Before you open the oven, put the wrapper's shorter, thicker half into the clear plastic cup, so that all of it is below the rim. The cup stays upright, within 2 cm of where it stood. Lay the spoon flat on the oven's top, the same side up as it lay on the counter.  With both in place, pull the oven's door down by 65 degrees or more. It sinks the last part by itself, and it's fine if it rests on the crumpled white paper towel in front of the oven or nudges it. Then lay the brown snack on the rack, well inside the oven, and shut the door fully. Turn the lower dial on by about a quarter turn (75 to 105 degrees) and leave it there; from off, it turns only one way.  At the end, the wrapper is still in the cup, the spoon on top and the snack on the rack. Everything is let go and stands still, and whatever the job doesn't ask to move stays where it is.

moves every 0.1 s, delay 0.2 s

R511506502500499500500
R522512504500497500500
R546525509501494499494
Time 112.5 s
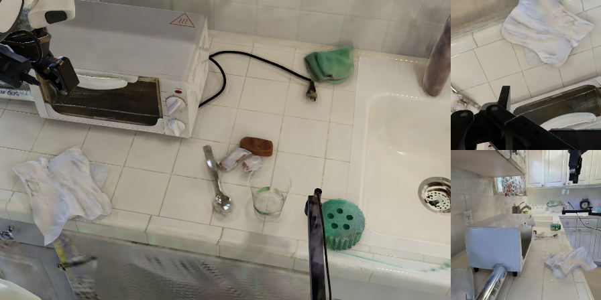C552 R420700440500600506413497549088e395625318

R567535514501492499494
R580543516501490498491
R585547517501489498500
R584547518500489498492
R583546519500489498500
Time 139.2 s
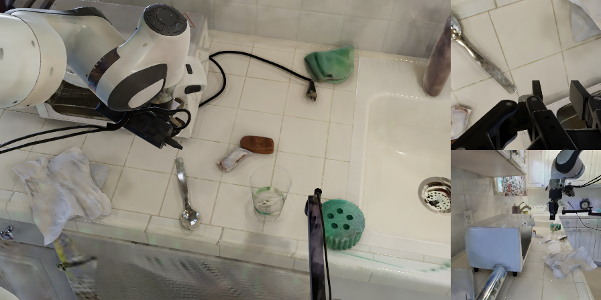C552 R460746450483598513411479540034e413622356

R542544471513456482500
R530534481508469487500
R520531492504480491500
R512528502502488494500
R508520507501493496500
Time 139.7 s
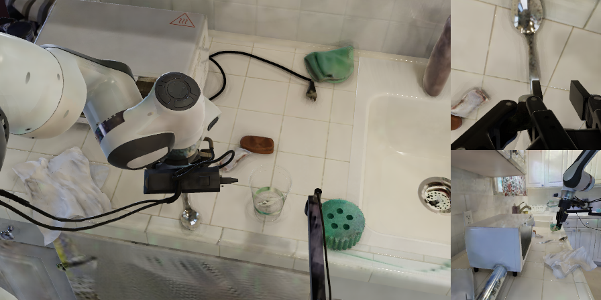C552 R474760438494597523401496491034e416623357

R506514508500495497500
R505508509500495498500
R505504510501496498500
R506503510501496498500
R506502510501496498500
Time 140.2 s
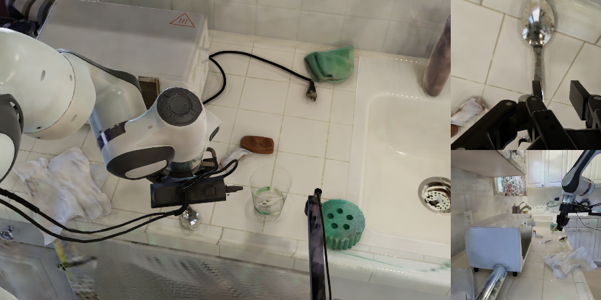C552 R475766436495597523401498486034e419624361

R506503510500496498500
R506503510500496498500
R506503510500496498500
R506503510500496498500
R506503510500496498500
R506503509500496498500
R506503508500497498500
R505503505
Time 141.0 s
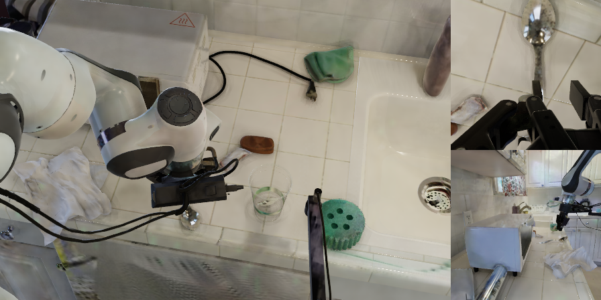C552 R475765437495597524401499485034e419624361

R504502503
R503501502
R503501502
R503501502
R503501502
R503501502
R503501502
R503501501
R502501500
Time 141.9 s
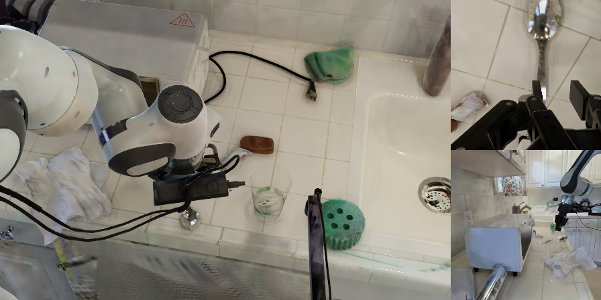C552 R475766439495597524401499484034e419624362

R502501499
hold
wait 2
R502509501
R502518503500498500500
R502532505
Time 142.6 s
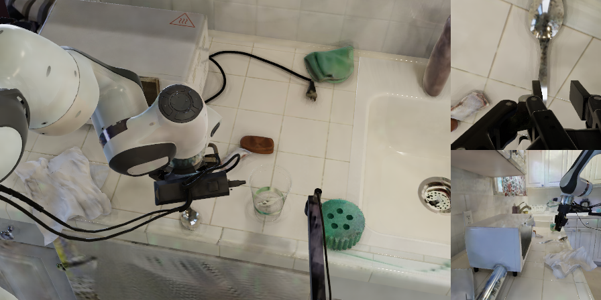C552 R476766439496597524401500483034e420625364

R502543508500498500500
R502543508
R502540508
R503531508
R503524507
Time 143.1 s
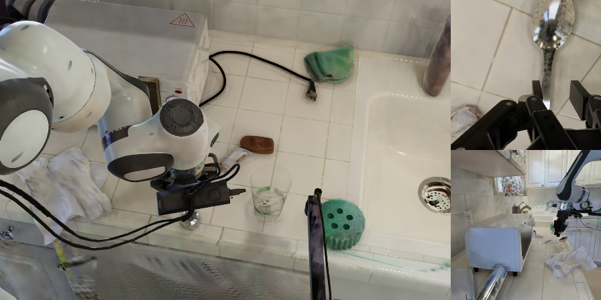C552 R475779440496597523402500480034e425629372

R503513506
R503506504
R502501503501500501466
R501499502501500501466
R500498501501500501469
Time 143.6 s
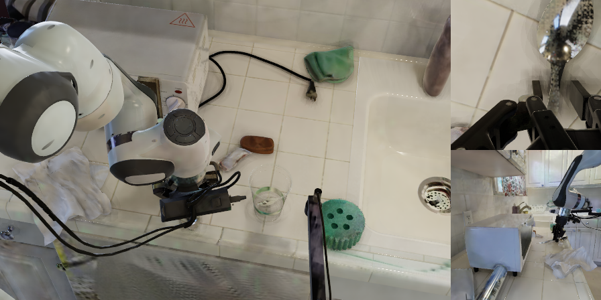C552 R476785442495597522402500480033e429633378

R499499501501500501479
R499499501501501501489
R499499501501501501490
R499499500501501501490
R499499500501501501490
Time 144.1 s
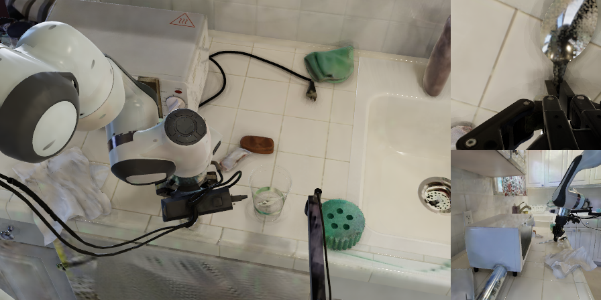C552 R477785442495597523402500479010e429633378

hold
hold
hold
hold
hold
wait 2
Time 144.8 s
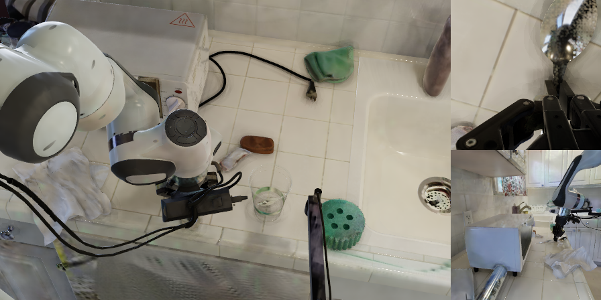C552 R477785442495597523402500480010e429633378

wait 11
R499487498499501493490
R499475497497502486490
R497454495497507484490
R493454496499508486490
R488438495502512489490
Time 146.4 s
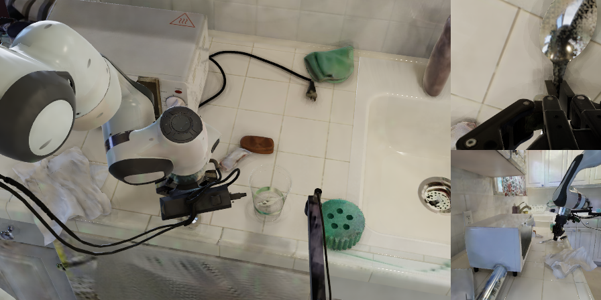C552 R478782442503598520402507481010e426631375

R487425493504517493490
R487411491506523496490e476472399
R482400490508527499490e473477387
R479391489509529501490e467484381
R475390494510531502490e463492391
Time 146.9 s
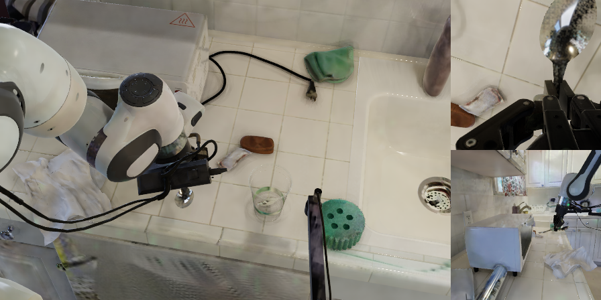C552 R476764443515597519401516494010e417625362

R472395500510531502490
R463423521509530501490
R457448541507528500490
R455476559505526500490
R456494571504524500490
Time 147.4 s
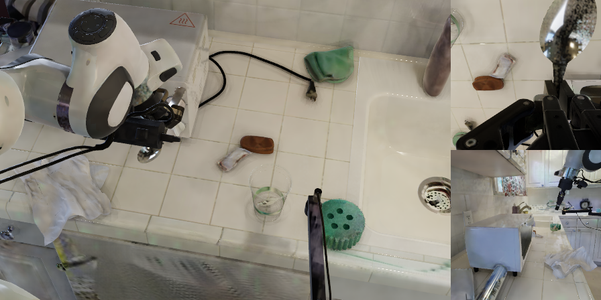C552 R463726447520595525407510534010e406621333

R460503578503523501490
R462507582503523501490
R463507585503523501490
R462507587503523501490
R460506589504523501490
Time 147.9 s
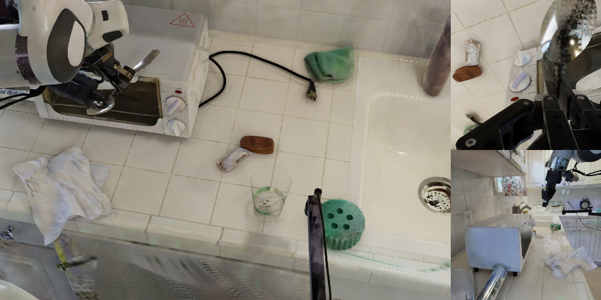C552 R444723471524594525419506559010e404621346

R459506590504523501491
R462508584504520500491
R467510578504518500491
R480518563503513499491
R492525550502509499491
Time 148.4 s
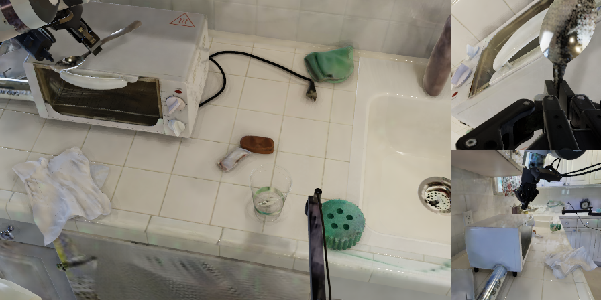C552 R428725497528593522436501577010e408625368

R500526534501505498491
R503524523500504498491
R502515516501503498491
R501507512501502498491
R501502510502501498491
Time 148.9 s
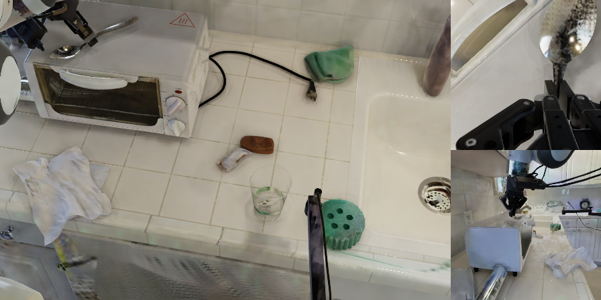C552 R426733507528594520441500581010e410631380

R500501509502501497491
R500501508502501497525
R500502508502501498525
R500502508502501498524
R500502508502501498515
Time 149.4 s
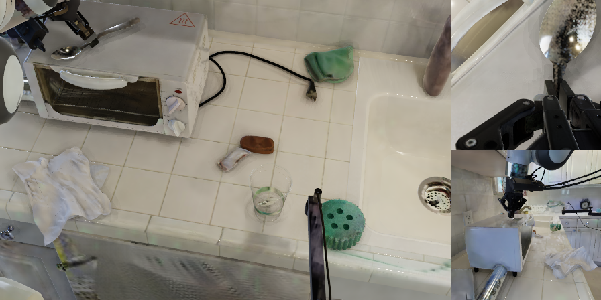C552 R426733508528594521441500581015e410631382

R500502508501501498505
R500502508
R500502508
R500503507
R500503507
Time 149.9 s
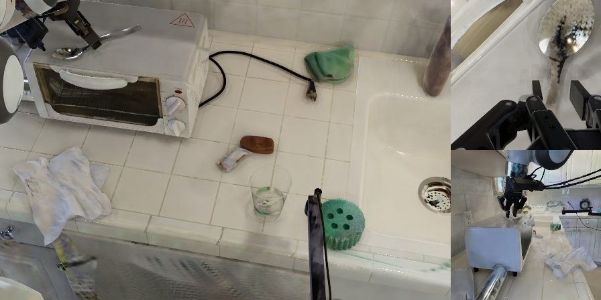C552 R426733508529594521441500581034e410631382

R500504506
R500503505
R501503505
R498492501
R495481498
R496474479500508507500
R498469459498515516500
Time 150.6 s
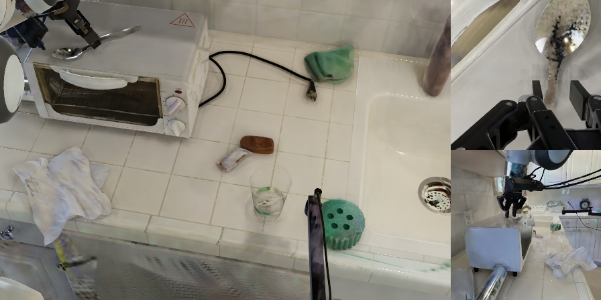C552 R426732509529593521441500581034e410631380

R505475444497521526500
R512483434496524531500
R516493438495526534500
R516500445495527535500
R513504457495527535500
